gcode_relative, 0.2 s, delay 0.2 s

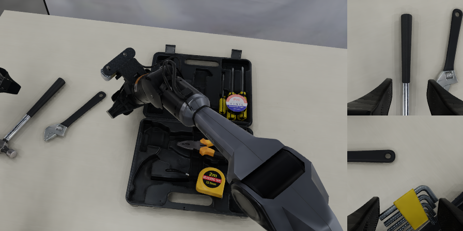R 432 178 76, 42 46 -78, 80 -59 8, 59. L 380 443 121, 28 -29 -91, -36 -92 18, 37. Camera -7 -2 715, 52 9 -85, 17 -99 0

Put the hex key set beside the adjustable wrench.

T1 G91 G1 X-10.0 Y11.8 Z-7.4 A-0.2 B0.0 C0.1 S52.3
T2 G91 G1 X0.0 Y0.0 Z0.0 A0.0 B0.0 C0.0 S37.7
